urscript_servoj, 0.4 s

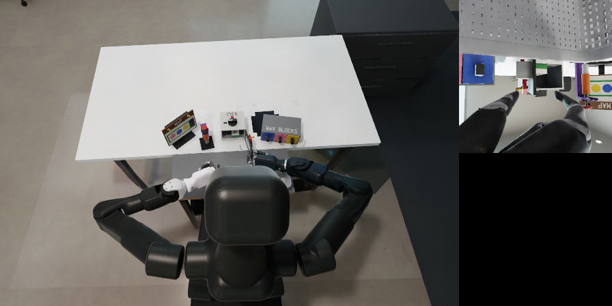R joints -55 -51 75 -4 -99 2 -25, 461 -87 96, 82 36 -45, -40 92 1, 48, tips 0 86 170, 0 151 180, -12 94 122, -29 102 125, -46 106 121. L joints -41 54 -64 -30 107 -3 -3, 400 101 125, 93 -11 -36, -14 -99 -6, 43, tips -3 100 159, -3 166 162, 11 110 106, 31 106 108, 49 108 108. Camera -92 20 1174, 46 0 -89, -2 -100 -1
servoj([-0.9531, -0.8868, 1.3174, -0.0708, -1.7330, 0.0414, -0.4333]) # right
rq_move(123) # right
set_thumb([0.000, 0.086, 0.170]) # right
set_index([0.000, 0.151, 0.180]) # right
set_middle([-0.012, 0.094, 0.122]) # right
set_ring([-0.029, 0.102, 0.125]) # right
set_little([-0.046, 0.106, 0.121]) # right
servoj([-0.7134, 0.9352, -1.1124, -0.5239, 1.8725, -0.0477, -0.0570]) # left
rq_move(132) # left
set_thumb([-0.003, 0.100, 0.159]) # left
set_index([-0.003, 0.166, 0.162]) # left
set_middle([0.011, 0.110, 0.106]) # left
set_ring([0.031, 0.106, 0.108]) # left
set_little([0.049, 0.108, 0.108]) # left

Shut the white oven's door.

servoj([-0.9555, -0.8830, 1.3185, -0.0705, -1.7334, 0.0388, -0.4308]) # right
rq_move(132) # right
servoj([-0.6922, 1.0022, -1.1003, -0.5504, 1.8578, -0.0266, -0.0210]) # left
rq_move(119) # left
set_thumb([-0.003, 0.101, 0.159]) # left
